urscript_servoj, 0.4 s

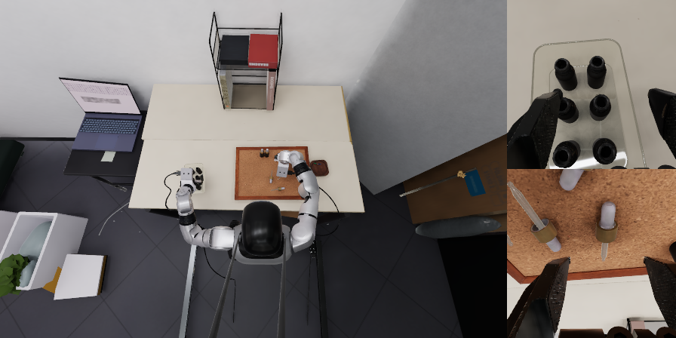R joints -84 -30 60 52 -52 -54 56, 400 -112 68, 33 -6 -94, 14 99 -1, 58. L joints -9 48 33 -19 -32 77 -21, 295 326 94, 77 -1 -64, 0 -100 1, 66. Camera -28 23 1045, 36 2 -93, 1 -100 -1
servoj([-1.4723, -0.5267, 1.0397, 0.9074, -0.9141, -0.9435, 0.9816]) # right
rq_move(74) # right
servoj([-0.1656, 0.8345, 0.5749, -0.3392, -0.5660, 1.3431, -0.3752]) # left
rq_move(49) # left

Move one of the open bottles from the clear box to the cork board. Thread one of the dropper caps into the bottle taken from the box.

servoj([-1.4412, -0.5206, 1.0445, 0.8821, -0.9349, -0.8971, 0.9697]) # right
rq_move(153) # right
servoj([-0.1336, 0.8069, 0.5518, -0.3099, -0.5515, 1.2396, -0.3734]) # left
rq_move(152) # left
